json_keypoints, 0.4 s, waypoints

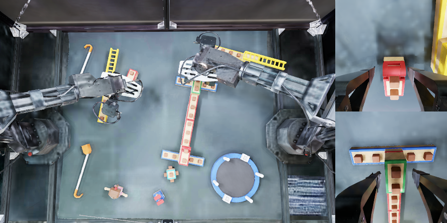R 200 -112 76, 1 -2 -100, -19 -98 2, 44. L 203 144 24, 24 -10 -97, 37 93 0, 49. Camera 0 -7 853, 11 1 -99, 0 -100 -1
{"right": {"points": [199.4, -108.6, 195.6, 206.2, -80.0, 74.9, 194.2, -143.1, 76.4]}, "left": {"points": [174.1, 155.3, 139.5, 216.0, 175.8, 23.7, 190.6, 111.7, 23.7]}}

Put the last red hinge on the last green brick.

{"right": {"points": [199.3, -108.7, 195.6, 206.2, -79.6, 74.9, 194.1, -143.5, 76.4]}, "left": {"points": [176.2, 155.7, 136.5, 218.1, 177.6, 20.8, 193.0, 112.2, 20.5]}}
